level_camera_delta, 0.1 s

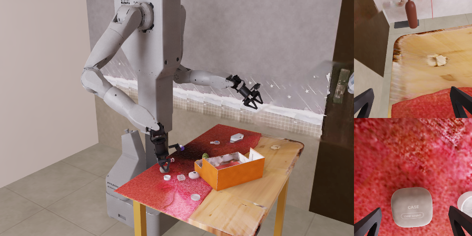R -66 851 1588, 18 98 2, 20 -1 -98, 79. L 515 656 2036, 69 61 -39, -57 14 -81, 89. Base. Head 0 66. Camera 884, 0 34 94, 100 0 0

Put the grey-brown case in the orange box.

R498506502500500500499 L500500500500500500500 B500500500
